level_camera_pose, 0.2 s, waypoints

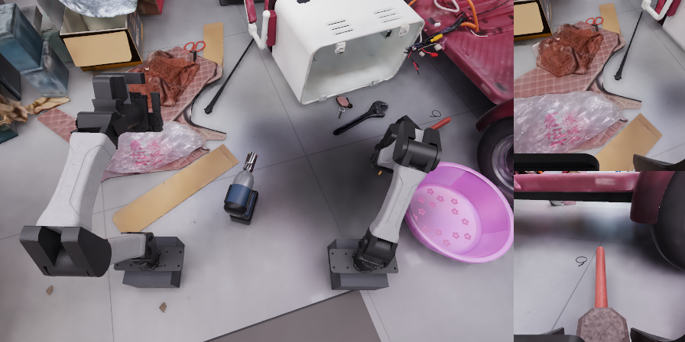R 598 930 616, 84 18 51, 52 1 -85, 74. L -303 665 494, 3 67 75, 100 -2 -3, 74. Camera 1013, 1 89 46, 100 -1 0
R650732404584518551552501415074 L424666374503567575600498497074

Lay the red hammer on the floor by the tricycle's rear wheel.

R644730399583522551553498415074
